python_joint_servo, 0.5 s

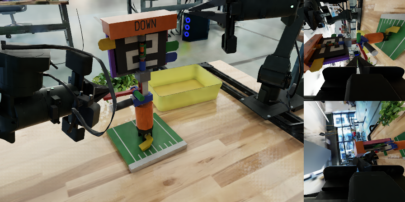R joints 24 56 46 1 52 103, 7 -128 351, 48 87 -11, -15 -4 -99, 0. L joints -9 78 30 32 -33 87, 33 72 202, 40 -88 -24, -1 26 -97, 0. Camera -391 168 452, 75 -37 -55, -45 -89 0
right.servo_j([0.410, 0.979, 0.803, 0.023, 0.904, 1.803])
right.gripper.move(0.000)
left.servo_j([-0.159, 1.353, 0.517, 0.556, -0.580, 1.523])
left.gripper.move(0.000)

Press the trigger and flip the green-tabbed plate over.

right.servo_j([-0.137, 0.813, 0.664, -0.180, 0.077, 1.605])
